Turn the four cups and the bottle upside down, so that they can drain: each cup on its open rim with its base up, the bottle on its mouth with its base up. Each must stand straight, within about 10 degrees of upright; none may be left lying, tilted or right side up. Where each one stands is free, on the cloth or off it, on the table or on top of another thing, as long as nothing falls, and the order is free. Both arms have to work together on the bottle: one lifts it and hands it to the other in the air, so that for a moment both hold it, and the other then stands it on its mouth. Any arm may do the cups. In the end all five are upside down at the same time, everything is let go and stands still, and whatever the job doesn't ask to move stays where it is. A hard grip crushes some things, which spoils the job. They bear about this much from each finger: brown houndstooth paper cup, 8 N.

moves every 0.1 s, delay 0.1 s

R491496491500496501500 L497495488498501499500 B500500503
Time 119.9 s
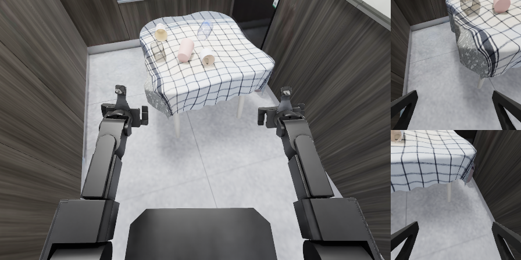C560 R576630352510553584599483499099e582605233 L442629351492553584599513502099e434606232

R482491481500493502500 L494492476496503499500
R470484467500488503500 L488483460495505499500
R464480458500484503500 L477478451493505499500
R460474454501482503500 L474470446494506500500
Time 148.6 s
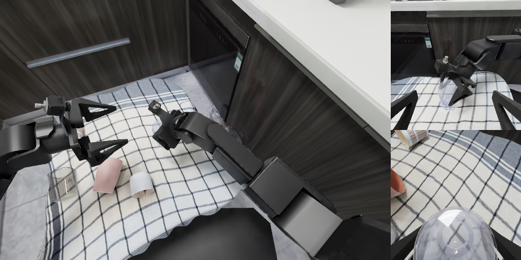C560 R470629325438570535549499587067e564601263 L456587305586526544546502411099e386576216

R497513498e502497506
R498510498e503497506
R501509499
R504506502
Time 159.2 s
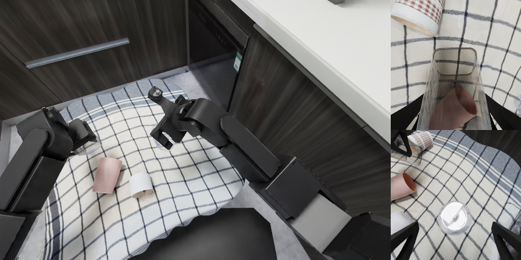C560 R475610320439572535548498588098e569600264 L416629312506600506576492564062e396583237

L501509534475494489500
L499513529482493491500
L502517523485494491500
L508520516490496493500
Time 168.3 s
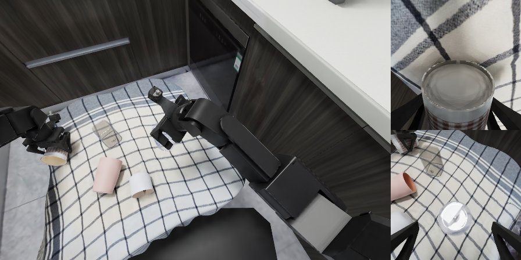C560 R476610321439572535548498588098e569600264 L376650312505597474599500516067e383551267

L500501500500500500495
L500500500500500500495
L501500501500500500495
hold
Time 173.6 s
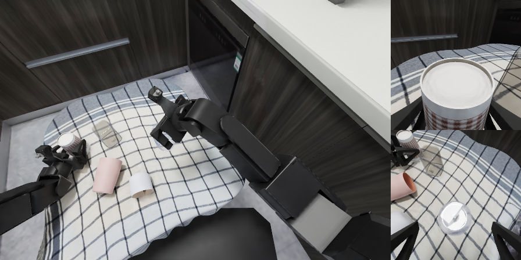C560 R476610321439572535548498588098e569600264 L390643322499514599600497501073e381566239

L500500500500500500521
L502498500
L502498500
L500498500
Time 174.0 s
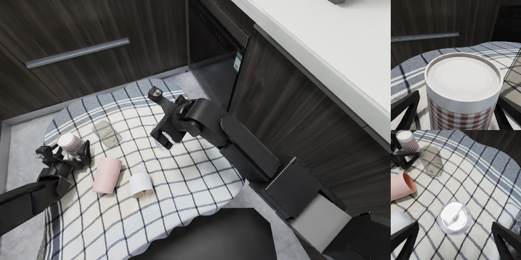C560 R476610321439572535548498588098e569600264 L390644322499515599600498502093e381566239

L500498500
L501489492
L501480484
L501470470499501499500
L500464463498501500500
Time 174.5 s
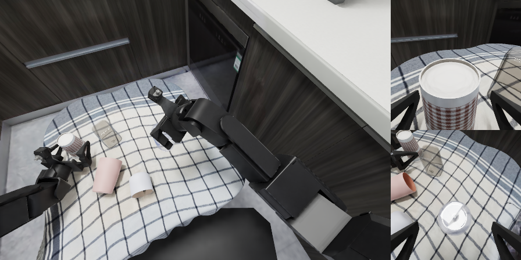C560 R476610321439572535548498588098e569600264 L392639318499515599600497501093e378563237

L518467457497503500500
L534474454497504499500
L547484451495504497500
L547489450494503497500
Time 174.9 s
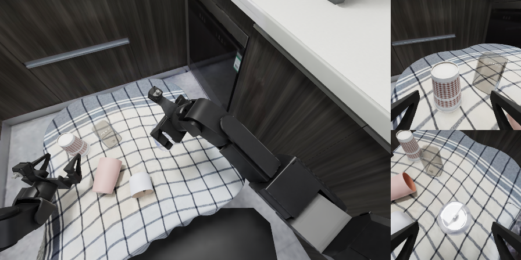C560 R476610320439572535548498588098e569600264 L400628298501520598600500499093e372551228

L547491450494504498500e499499482
L547493451494504499500e501505480
L544498458495502498500
L545502467497502497500
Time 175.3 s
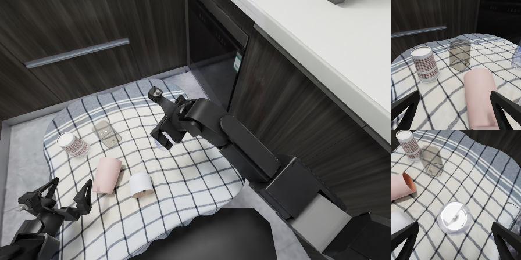C560 R476610320439572535548498588098e569600264 L416625280505527596600503495093e372552223

L534514482497501497500
L522523494497501497500
L506513505
L498506506
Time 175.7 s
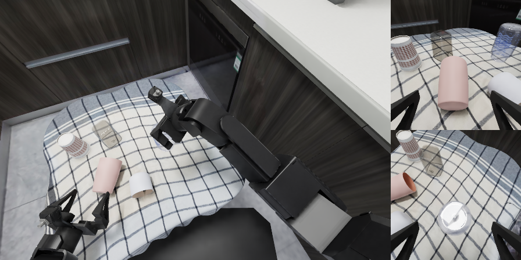C560 R476610320439572535548498588098e569600264 L427631275507530595600498493093e375558220

L497501503
L498501503
L498501503
L498501503
L498501502
hold
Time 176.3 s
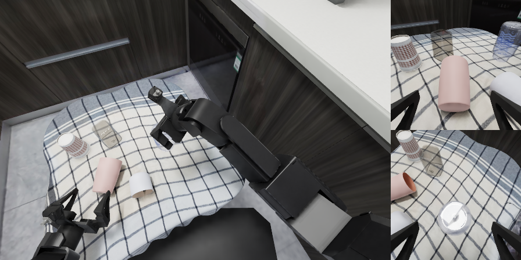C560 R476610320439572535548498588098e569600264 L426631276507530595600499493093e375559220

hold
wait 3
L501511509
L502522517
L501528521
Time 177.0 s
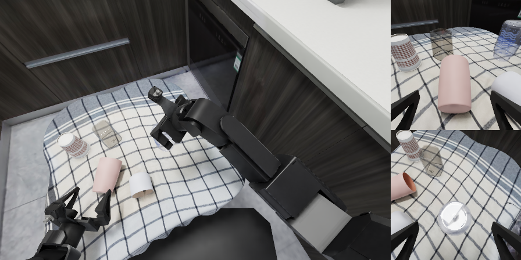C560 R476610320439572535548498588098e569600264 L426634279507529595600499493093e377561221

L500528517
L498524512
L499520509
L500515506
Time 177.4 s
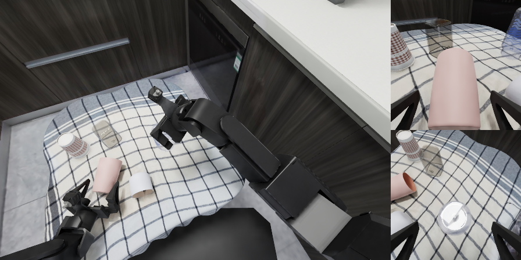C560 R476610320439572535548498588098e569600264 L426643286507529596600499493093e380568224

L500512504
L501507500499500500494
L501504498499500500494
L502502498499500500489
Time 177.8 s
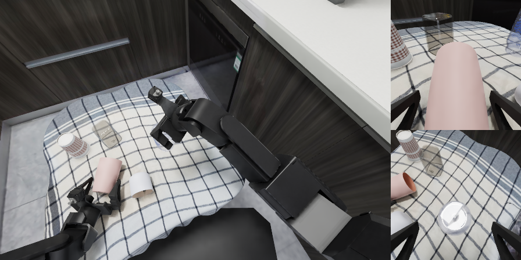C560 R476610320439572535548498588098e569600264 L426645287506529596600499493088e382570225

L502502498499500500489
L502502498500501500489
L503501498500501499489
L501502498499500500489
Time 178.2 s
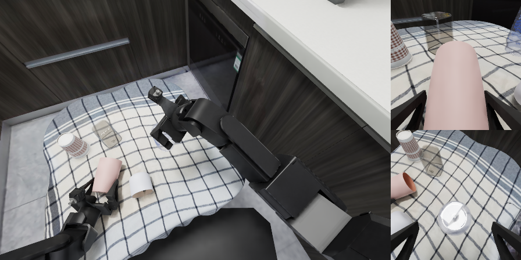C560 R476610320439572535548498588098e569600264 L426646287507529595600499493070e382570225

L500501499499500500489
L501501499500500499489
L501501499500500500494
L501501499500500500494
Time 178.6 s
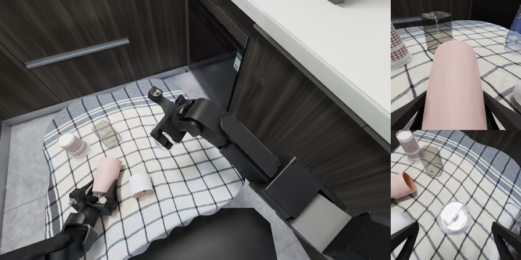C560 R476610320439572535548498588098e569600264 L426646287507529595600499493067e382570225

L501501499500500500494
L501501499500500500505
hold
hold
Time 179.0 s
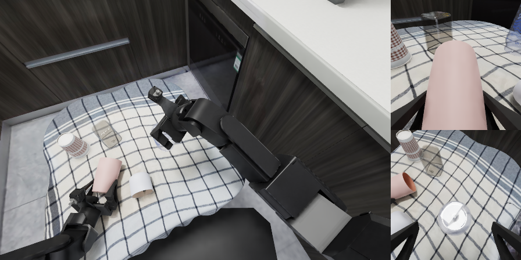C560 R476610320439572535548498588098e569600264 L427646287507529595600499493067e381569225

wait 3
L499495500495499500500
L499489499491498500500
L499486499484497500500
L497484499480497501500
L498481501479497500500
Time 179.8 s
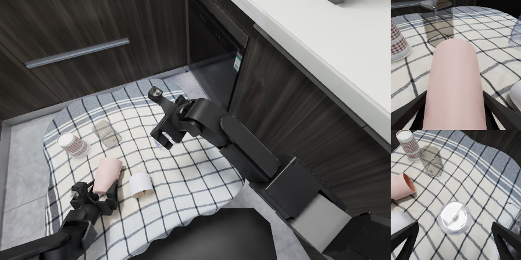C560 R476610320439572535548498588098e569600264 L427644286502550586600499498067e379565227

L498480502478496500500
L498480503477496499500
L497479503478496499500
L494480502478496499500
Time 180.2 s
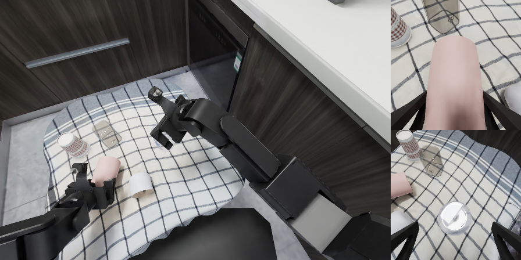C560 R476610320439572535548498588098e569600264 L427640285497579562600499506067e375557234

L494480503478496498500
L491480505479496499500
L489481506479496499500e495481512
L488481506479495498500e495482511
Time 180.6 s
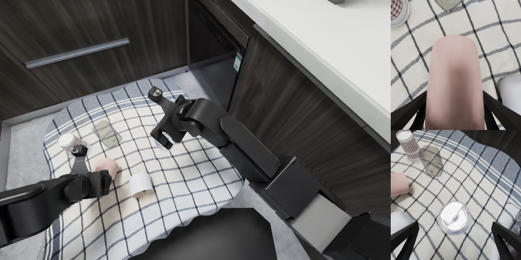C560 R476610320439572535548498588098e569600264 L426636283499596526599498512067e373551241

L484482509480494498500
L480481514481494499500
L476486511480493500500
L477496505479494499500
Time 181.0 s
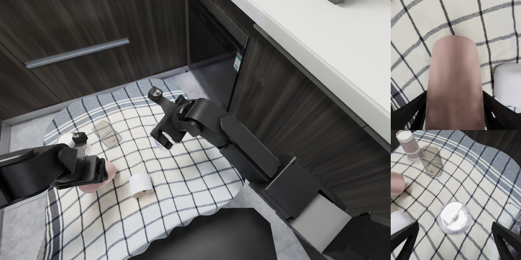C560 R476610321439572535548498588098e569600264 L425630283505600493598497518067e373546247

L478502505480494498500
L482506506483493499500
L489508507487494499500
L497511505492497498500
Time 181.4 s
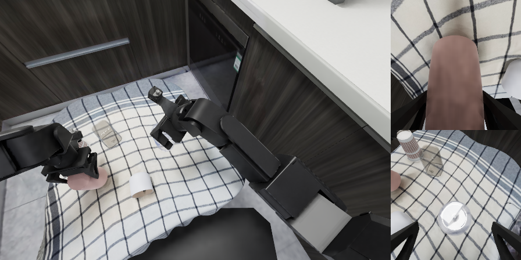C560 R476610321439572535548498588098e569600264 L419631283510594467597499525067e374545251

L496513504496498500500
L495512502
L497512502
L498510500
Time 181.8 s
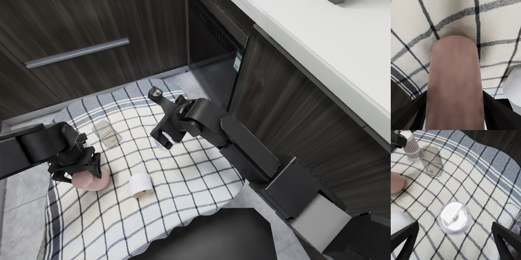C560 R476610321439572535548498588098e569600264 L418635284511592463597499526067e376547254

L498511500
L499509498
L500508496
L500508494
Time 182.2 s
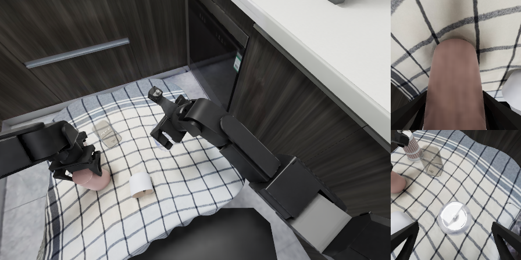C560 R476610321439572535548498588098e569600264 L418636286511593465596499527067e376548254

L500507494
L501507493
L501507493
L501507493
L501507493
L501507493
L501507493
L501507493
L501507493
L501507493
L501507493498500500532
L501507493498500500532
L500505494498500500522
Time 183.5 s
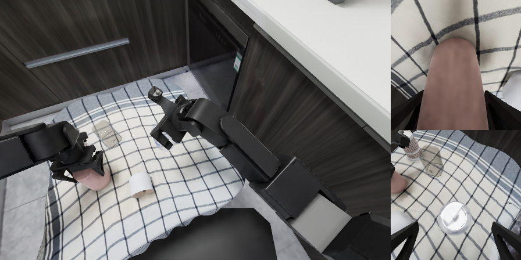C560 R476610321439572535548498588098e569600264 L419637285511593464596499526094e376548254

L497501498
L498500500
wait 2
R513494496 L498486502
R526487492 L497473505
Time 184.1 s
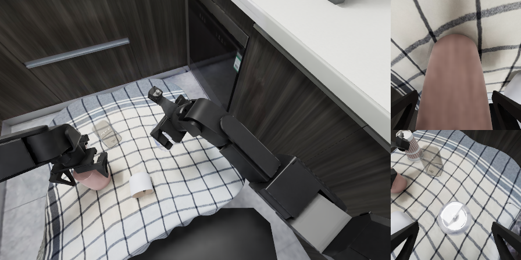C560 R476609320439572534548499588098e571599263 L419637284511592462596500527098e376547254

R536482493 L498453512500500499500
R536485493 L496439519499498499500
R520491494 L525458519497497498500
R508495498 L554483515494497497500e521508540
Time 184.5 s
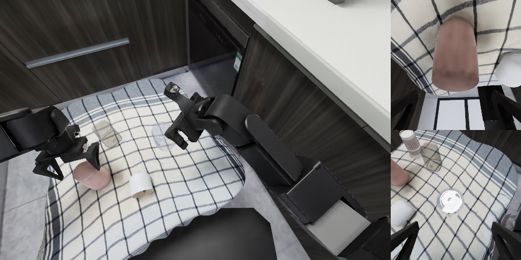C560 R487604318440572535548498587098e577599262 L418622286512590457595502531098e376543257

R502500498 L578499510491501494500e534522553
R502500499 L578499512492502495500
R502501499 L561507508493499495500
R502501499 L546519505493498496500
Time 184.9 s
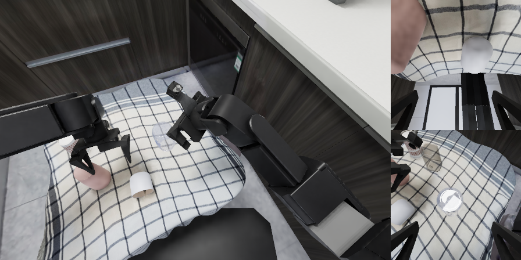C560 R488603318439571535548498587098e578599261 L448620290520581445594499534098e387550273

R502501499 L524526499494497498500e521516515
L510531493497498499500e512512507
Re505497503 L497518497
Re505497503 L498506499
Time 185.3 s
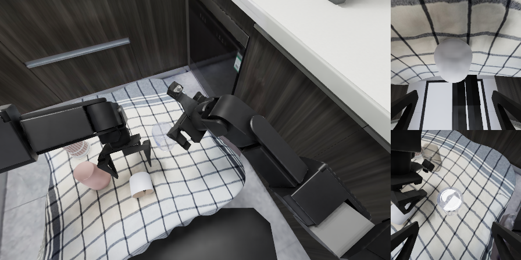C560 R488603317439571535549499587098e579599261 L454630289523578442593499537098e394556278

hold
R497499499
R497499500
R497498500
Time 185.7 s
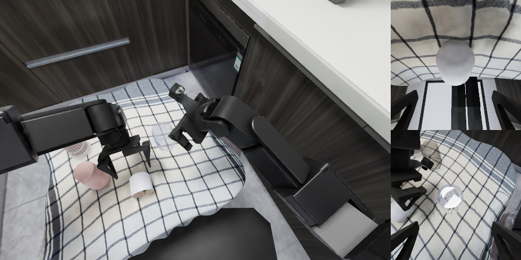C560 R489604317440572535548498588098e580599261 L454630289523578442593499537098e394556277

R498498501
hold
hold
hold
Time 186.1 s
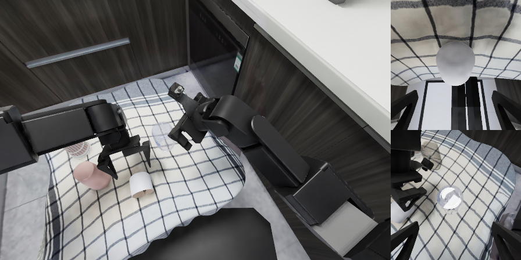C560 R488604317440572535548498588098e580598261 L454630288523578442593499537098e394557277

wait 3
L503503492
L507507483500501500500
L508520482
L508530488
L505529496e510513502
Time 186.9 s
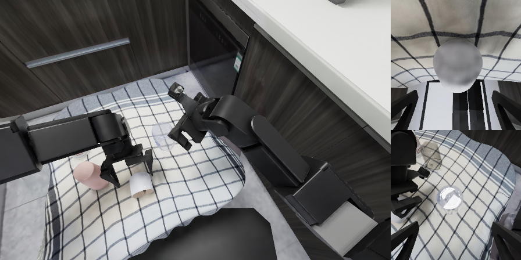C560 R488604317440572535548498588098e580598261 L456636283522577441594499535098e395560276

L499525501e508508503
L495519502
L497516504
L498513500
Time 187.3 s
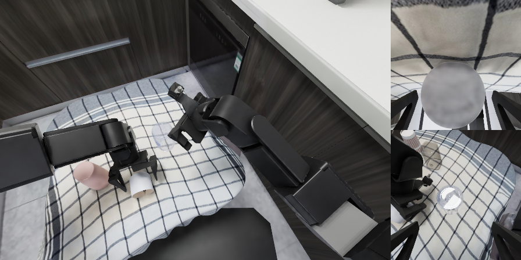C560 R488604317440572535548498588098e580598261 L457645282524578442593498536098e398564276

L499511498
L499506500500501501494
L499503500500501501494
L499501501501501501489
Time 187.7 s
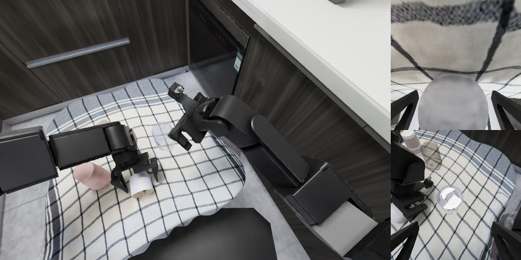C560 R488604317440572535548498588098e580598261 L457648281523577441593499535092e399566276

L498501503501500500489
L499500502501500500489
L498500502501500501489
L499500502501500500489
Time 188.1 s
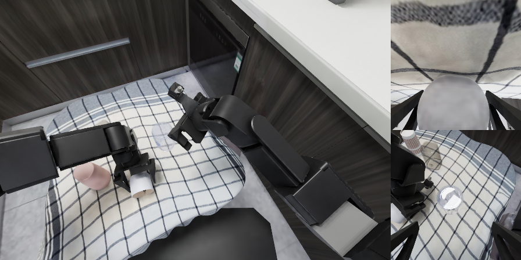C560 R488604317440572535548498588098e580598261 L457648282523577441594500535075e399566276

L500500502501500500489
L499500501500500500489
L499500501500500500489
L499500501501500500494
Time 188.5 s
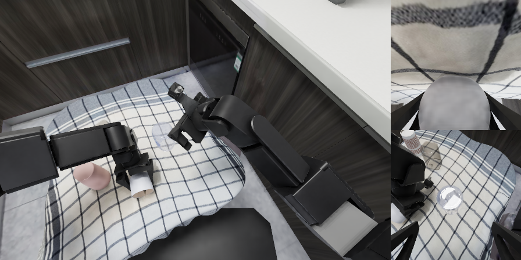C560 R488604317440572535548498588098e580598261 L457648282523577441594500535067e399566276

L500500501500500500494
L499500501500500500494
L499500501500500500505
hold
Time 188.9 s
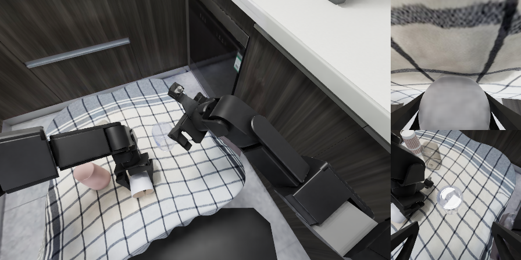C560 R488604317440572535548498588098e580598261 L457648282523577441594500535067e399566276

hold
L499494500504501502500
L499488501508503503500
L501485500514507503500
L499483501519508504500
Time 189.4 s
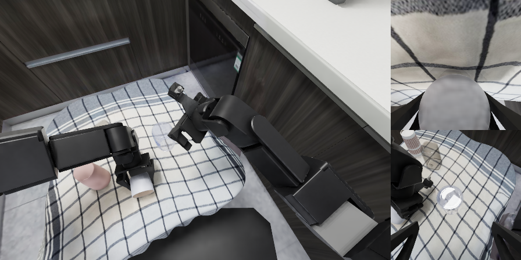C560 R488604317440572535548498588098e580598261 L456646282515585449595501531067e398565275

L501480501521509504500
L505480501522511503500
L506483501522511502500
L504487500521511502500
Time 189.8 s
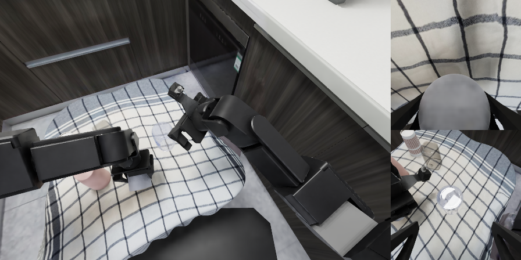C560 R488604317440572535548498588098e580598261 L457639288504598482598500519067e396564274

L503492499520511502500
L503494500520510501500
L502497502520510501500
L501499501520510501500
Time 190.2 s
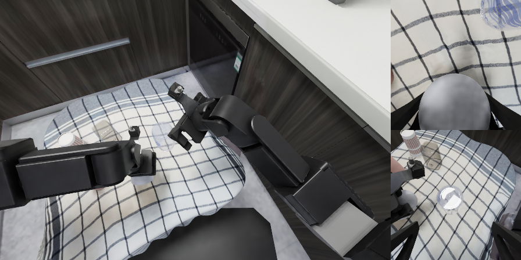C560 R488604317440572535548498588098e580598261 L458636294500598518600499505067e395566271

L501501503520510500500e494510481
L501503502520509499500
L498509500519508499500
L497508505520508499500
